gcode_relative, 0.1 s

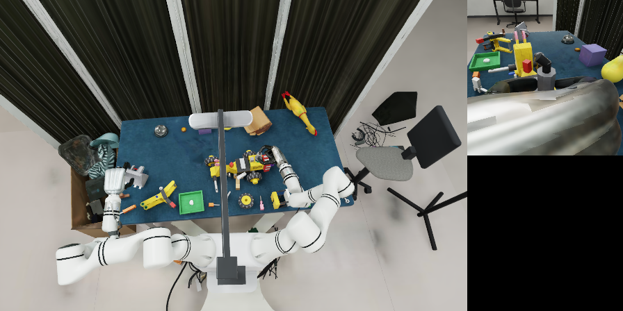R 445 -152 155, 23 95 -23, 97 -23 3, 21, tips -5 92 119, -20 113 147, -18 82 83, -33 77 73, -53 77 67. L 355 431 241, 58 -34 -74, 81 12 58, 43, tips -4 87 143, 13 125 161, 19 77 104, 39 77 99, 54 76 80. Camera -154 7 1356, 45 -3 -89, -6 -100 0

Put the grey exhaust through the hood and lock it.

T1 G91 G1 X-0.2 Y1.4 Z2.1 A0.6 B0.5 C1.3 S0.0
T2 G91 G1 X0.0 Y0.0 Z0.0 A0.0 B0.0 C0.0 S49.6
